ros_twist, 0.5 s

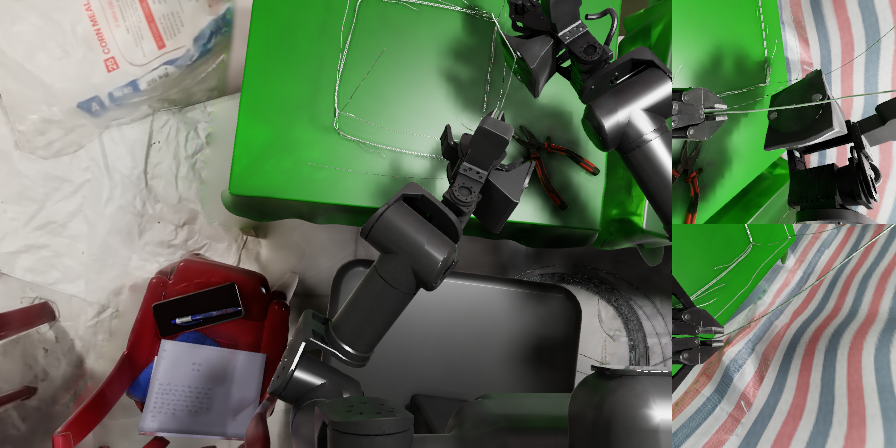R 683 -37 140, 80 40 -44, 51 -84 16, 4. L 457 -3 142, 75 -42 -51, -44 -89 9, 4. Camera 228 262 1165, 6 0 -100, 0 -100 0

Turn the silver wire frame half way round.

right_twist: {linear: {x: -0.012, y: -0.006, z: 0.008}, angular: {x: 0.00, y: -0.02, z: 0.01}}
right_gripper: {position: 0.054}
left_twist: {linear: {x: -0.011, y: 0.005, z: 0.008}, angular: {x: -0.01, y: 0.01, z: 0.00}}
left_gripper: {position: 0.053}
